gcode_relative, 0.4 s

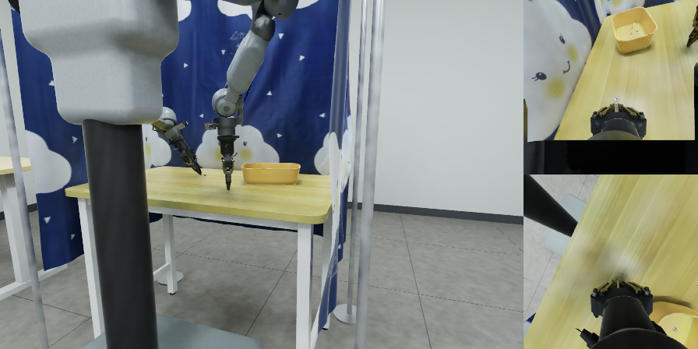R 396 -98 13, 0 0 -100, 87 50 0, 7. L 626 163 15, 24 -47 -85, -97 -18 -18, 12. Camera -587 -595 265, 92 34 -18, 35 -94 -1

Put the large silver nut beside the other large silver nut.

T1 G91 G1 X7.4 Y-5.9 Z24.5 A-0.1 B-0.1 C0.2 S21.5
T2 G91 G1 X-0.8 Y0.1 Z10.8 A-0.3 B0.0 C0.4 S26.7
